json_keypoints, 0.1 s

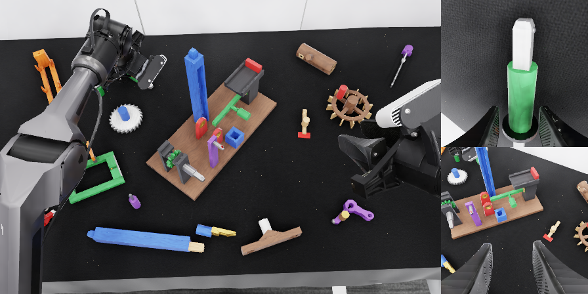R 223 -177 298, 68 41 -61, 51 -86 -2, 32. L 577 212 29, 42 13 -90, -77 58 -28, 33. Camera 2 -3 704, 47 0 -88, -4 -100 -2
{"right": {"points": [141.2, -226.7, 371.3, 209.2, -154.5, 298.8, 235.8, -199.7, 297.7]}, "left": {"points": [525.8, 196.2, 136.8, 556.5, 227.4, 22.0, 596.8, 197.0, 36.6]}}

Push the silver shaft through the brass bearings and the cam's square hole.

{"right": {"points": [141.1, -226.8, 371.3, 208.8, -154.1, 298.8, 235.8, -200.0, 297.6]}, "left": {"points": [526.7, 196.2, 132.1, 556.5, 227.7, 17.2, 597.0, 196.9, 31.4]}}
